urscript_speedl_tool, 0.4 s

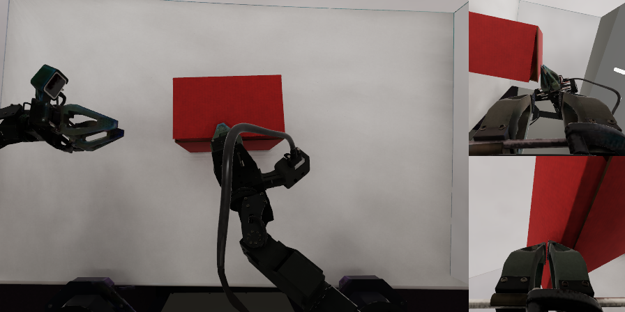R -10 590 80, -23 55 80, 19 84 -51, 0. L -196 583 85, 100 0 1, 0 -98 19, 33. Camera 854, 1 100 7, 100 -1 0

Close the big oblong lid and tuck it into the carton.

speedl(in_tool([0.000, 0.001, 0.000, 0.00, 0.00, 0.00]), a=5) # right
rq_move(255) # right
speedl(in_tool([0.000, 0.005, -0.014, 0.00, 0.00, 0.00]), a=5) # left
rq_move(126) # left
